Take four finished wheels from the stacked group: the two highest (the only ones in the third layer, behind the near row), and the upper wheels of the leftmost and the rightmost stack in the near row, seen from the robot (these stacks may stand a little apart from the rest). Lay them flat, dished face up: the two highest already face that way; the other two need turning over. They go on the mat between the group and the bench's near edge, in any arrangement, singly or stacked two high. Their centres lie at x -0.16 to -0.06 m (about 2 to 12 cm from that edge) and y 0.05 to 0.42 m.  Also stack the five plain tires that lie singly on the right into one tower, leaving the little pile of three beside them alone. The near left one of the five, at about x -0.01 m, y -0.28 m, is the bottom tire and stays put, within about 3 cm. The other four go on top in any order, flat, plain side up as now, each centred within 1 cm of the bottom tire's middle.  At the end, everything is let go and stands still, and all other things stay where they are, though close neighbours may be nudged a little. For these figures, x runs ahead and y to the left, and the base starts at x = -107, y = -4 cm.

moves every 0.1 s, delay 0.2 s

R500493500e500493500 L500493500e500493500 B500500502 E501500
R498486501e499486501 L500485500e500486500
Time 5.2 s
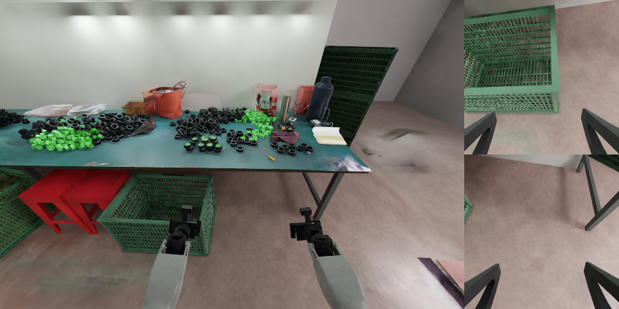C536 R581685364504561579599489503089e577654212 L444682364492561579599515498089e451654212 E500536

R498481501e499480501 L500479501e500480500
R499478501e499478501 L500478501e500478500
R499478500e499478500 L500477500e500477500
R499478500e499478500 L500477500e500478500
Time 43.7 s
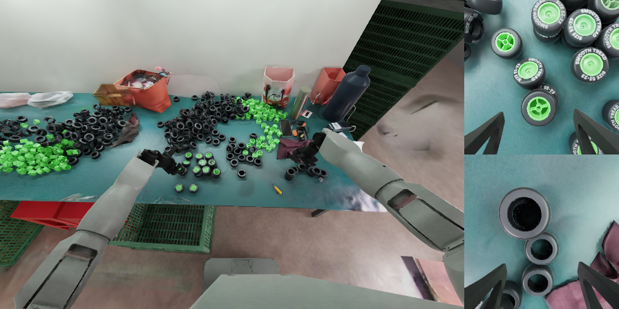C556 R592702364477597488455500589075e626615270 L427699361530589534575500434072e403629236 E500556

R499504500
R498502500
hold
L499501499
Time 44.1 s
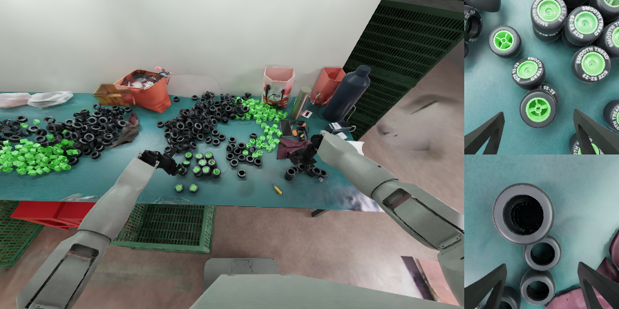C556 R592705364477597488454500589075e624616271 L427699361530589534575500434072e403629236 E500556

hold
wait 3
R498506499
R496513498
R495518497
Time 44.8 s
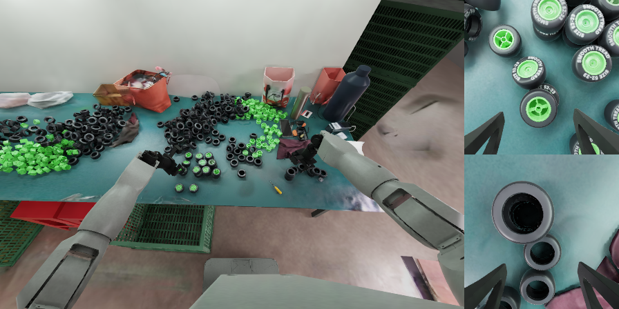C556 R592706365477597488454500589075e624616271 L427700361530589534575500434072e403629236 E500556

R493519497
R495517498
R497514499
R498509499499500500460
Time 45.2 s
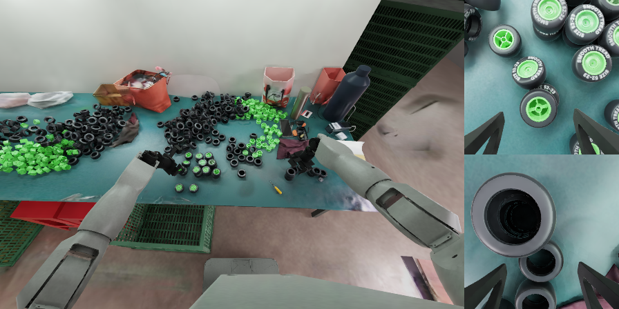C556 R591712364477597489454500589075e621618272 L427700361530589534575500434072e403629236 E500556

R498505499499500500460
R498501500500500501460
R498499501500500501460
R499500499500500500460
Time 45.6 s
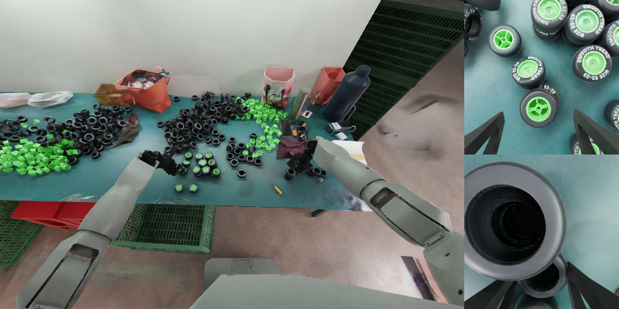C556 R591716364477597488454500589050e618619273 L427700361530589534575500434072e403629236 E500556

R499500499500500500460
R500495500
R501490502
R502479504
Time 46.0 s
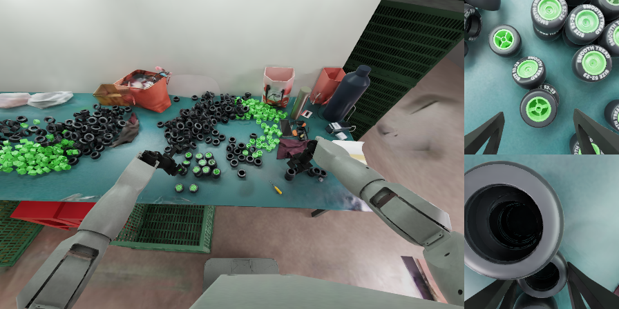C556 R591716364477597488454500589050e618618273 L427700361530589534575500434072e403629236 E500556

R505471508
R508458510501504500490
R507450510501507500490
R493457491501513500490
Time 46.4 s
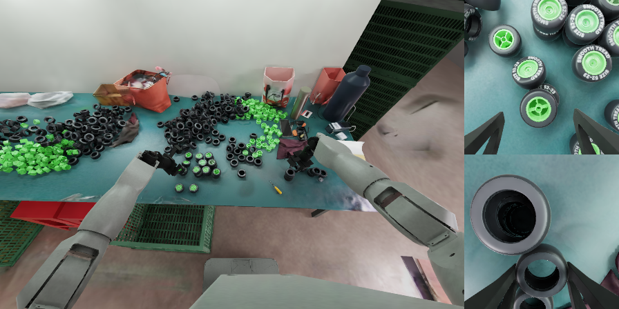C556 R590708365476596487454501589050e621617272 L427700361530589534575500434072e403629236 E500556

R490476485500511499490
R480484466499512500490
R481501462497514499490
R477508464498512501490
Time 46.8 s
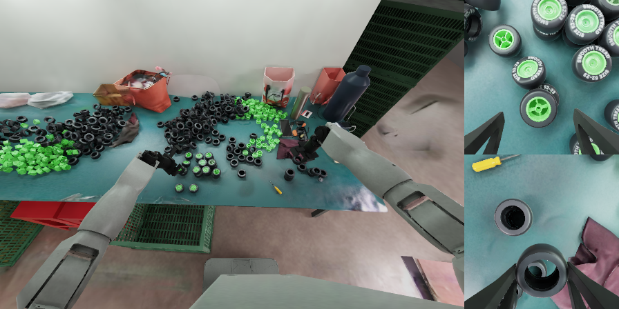C556 R589691365475597494469498595050e631614267 L427700361530589534575500434072e403629236 E500556

R492515481499507500490
R498515490
R499510498
R500506501
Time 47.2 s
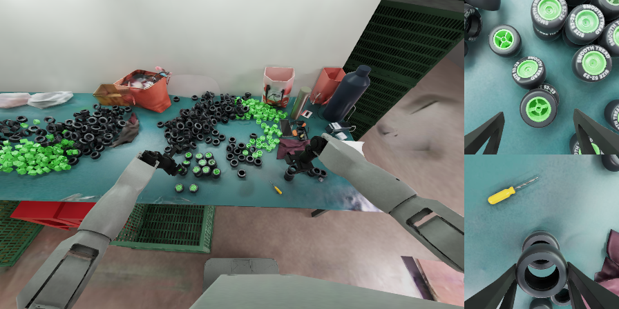C556 R582695354474597495481500598050e634617259 L427700361530589534575500434072e403629236 E500556

R499504500
R497503499
R498501499
hold
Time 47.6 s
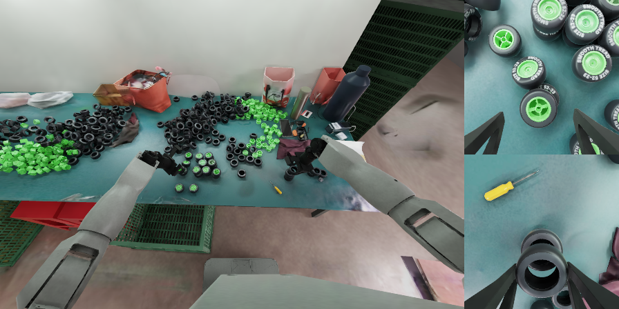C556 R583697354474597495482500598050e634618259 L427700361530589534575500434072e403629236 E500556

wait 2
R498500498
R496499498
R496499498
R496500497
R496500497
R497500497
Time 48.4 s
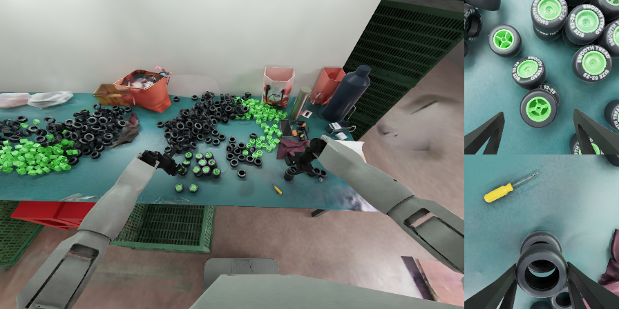C556 R582697354474597495481500598050e633618259 L427700361530589534575500434072e403629236 E500556

R498500498
hold
hold
hold
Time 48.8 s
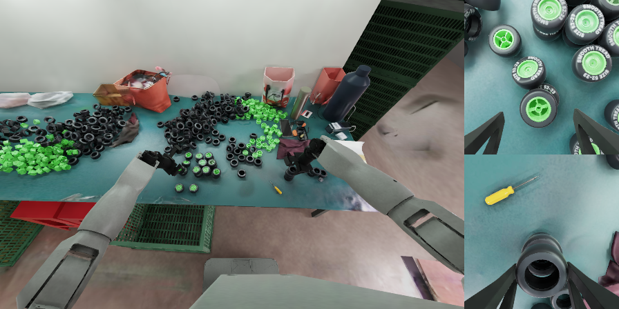C556 R581697354474596495481500598050e633618259 L427700361530589534575500434072e403629236 E500556

R499500499500500500531 L500506500
R500499500500500500531 L500512501
R500499500500500500527 L501517500
R500499500500500500507 L502518499
R500495500 L501513501
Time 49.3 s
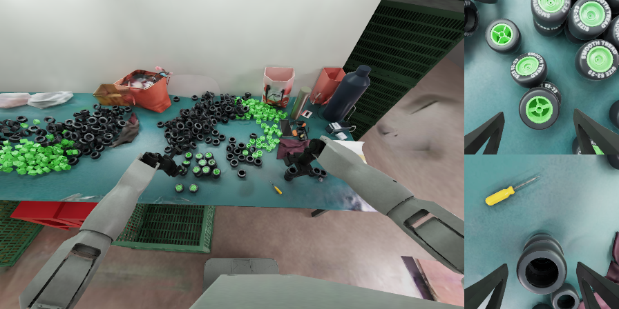C556 R581697354474596495482500598076e633618259 L426704360530589534575500434072e404630236 E500556

R500491500 L500510502
R501483500 L500506502500500500460
R501478500 L501503502500500500460
R495474500500502508500 L501500502500500500460
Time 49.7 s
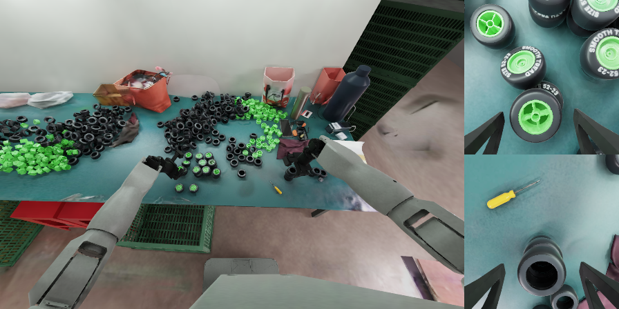C556 R580696353474596495481500598079e634618258 L427710360530589534575500434065e407631237 E500556

R487473498501503516500 L501498501500500500460
R480479494501503520500 L500498501500500500460
R476490486499502520500 L500498501500500500460
R471496483499501520500 L500493499
